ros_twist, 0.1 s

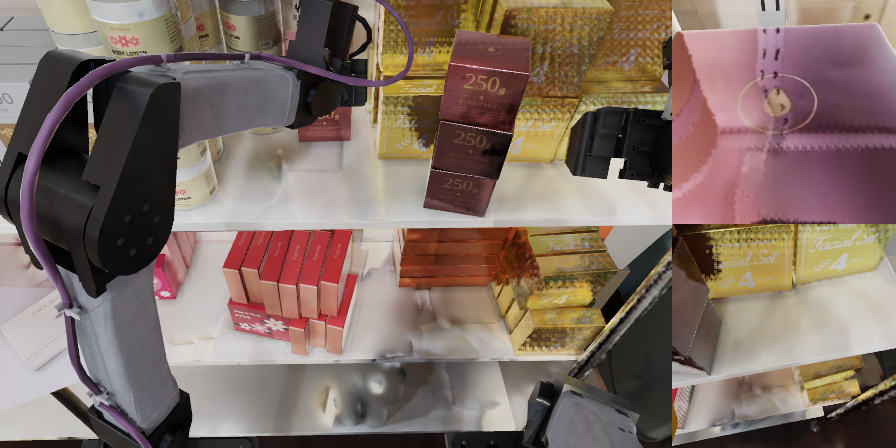R 217 -291 195, 77 -14 -62, -18 -98 0, 92. L 493 40 123, 91 3 -42, 2 -100 -2, 91. Camera -152 23 498, 67 -1 -74, -2 -100 0

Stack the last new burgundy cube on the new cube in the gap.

right_twist: {linear: {x: 0.000, y: 0.000, z: 0.000}, angular: {x: 0.00, y: 0.00, z: 0.00}}
right_gripper: {position: 0.093}
left_twist: {linear: {x: -0.009, y: 0.009, z: -0.210}, angular: {x: 0.19, y: 0.35, z: 0.00}}
left_gripper: {position: 0.069}
